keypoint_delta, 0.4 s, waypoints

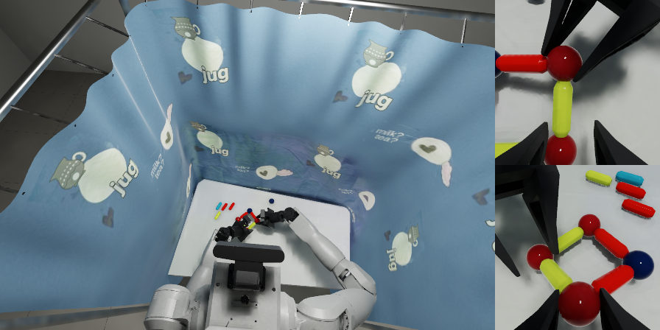R 92 1333 383, -81 58 2, 2 0 100, 34. L 42 1342 339, 67 66 34, 58 -18 -79, 39. Camera 1400, 2 87 49, 100 -2 0

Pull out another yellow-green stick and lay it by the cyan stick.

R500500500500500506500500493 L517521514500501496497500505
